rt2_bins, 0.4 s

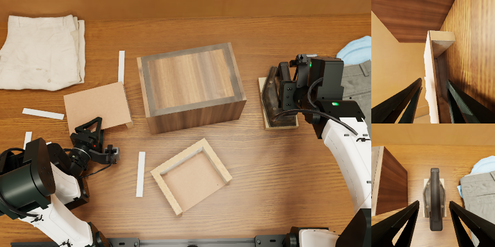R 393 -259 167, 63 0 -78, 1 -100 1, 59. L 344 275 49, 90 -34 -29, -27 9 -96, 47. Camera 27 23 907, 35 0 -94, -2 -100 -1

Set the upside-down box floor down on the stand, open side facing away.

0 128 128 128 128 128 128 96 127 128 126 128 130 129 248
